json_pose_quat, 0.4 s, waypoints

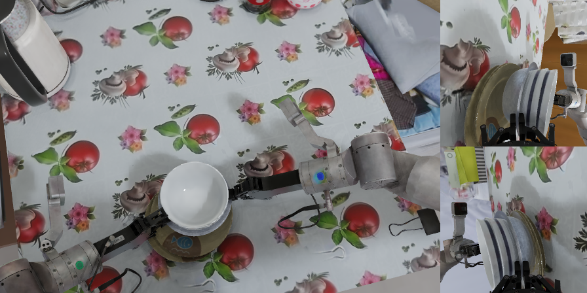R 330 -19 70, 12 90 -42, -5 -42 -91, 4. L 315 110 71, 31 -85 -42, 14 -39 91, 4. Camera 133 52 878, 34 -9 -94, -24 -97 0
{"right": {"position": [0.330, -0.019, 0.070], "rotation": [0.537, -0.841, 0.055, -0.037], "gripper": 0.004}, "left": {"position": [0.315, 0.110, 0.071], "rotation": [0.532, 0.829, 0.144, 0.095], "gripper": 0.004}}

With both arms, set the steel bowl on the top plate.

{"right": {"position": [0.323, -0.013, 0.058], "rotation": [0.537, -0.841, 0.055, -0.034], "gripper": 0.000}, "left": {"position": [0.309, 0.116, 0.058], "rotation": [0.529, 0.831, 0.145, 0.092], "gripper": 0.000}}
